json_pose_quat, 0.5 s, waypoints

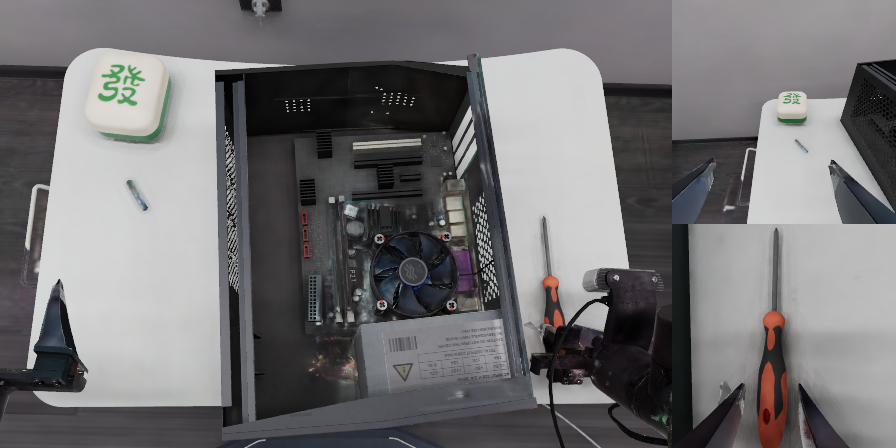R 214 -267 25, 46 22 -86, -1 -97 -25, 41. L 241 288 192, 96 -2 -27, -5 -100 -8, 88. Camera 158 5 706, 27 -2 -96, -1 -100 1
{"right": {"position": [0.214, -0.267, 0.025], "rotation": [0.121, -0.963, 0.034, -0.237], "gripper": 0.041}, "left": {"position": [0.241, 0.288, 0.192], "rotation": [0.017, -0.797, 0.042, -0.602], "gripper": 0.088}}

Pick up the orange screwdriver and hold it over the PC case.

{"right": {"position": [0.214, -0.267, 0.020], "rotation": [0.116, -0.964, 0.037, -0.237], "gripper": 0.000}}
